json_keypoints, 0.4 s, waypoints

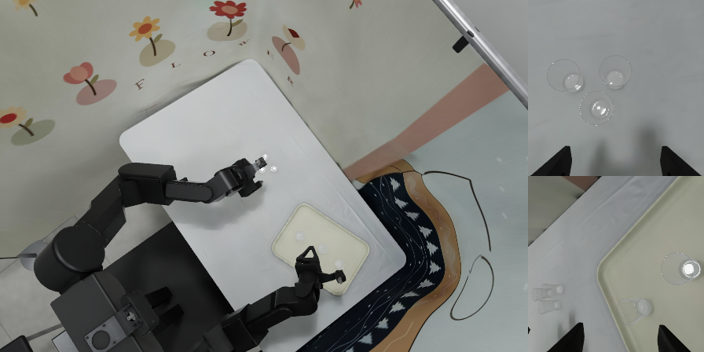R 495 -152 134, 58 45 -68, -20 -73 -65, 48. L 501 159 99, 55 -5 -83, -8 -100 1, 59. Camera 389 -47 1421, 10 14 -99, 81 -59 0
{"right": {"points": [425.3, -206.0, 215.3, 502.2, -127.5, 156.3, 488.3, -177.2, 111.5]}, "left": {"points": [434.5, 165.7, 199.1, 497.8, 120.2, 99.7, 503.7, 198.7, 98.7]}}

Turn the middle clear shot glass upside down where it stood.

{"right": {"points": [423.1, -206.0, 215.2, 499.9, -127.0, 156.2, 486.1, -178.7, 110.7]}, "left": {"points": [444.9, 177.5, 175.9, 508.9, 136.4, 74.9, 510.7, 216.1, 75.1]}}
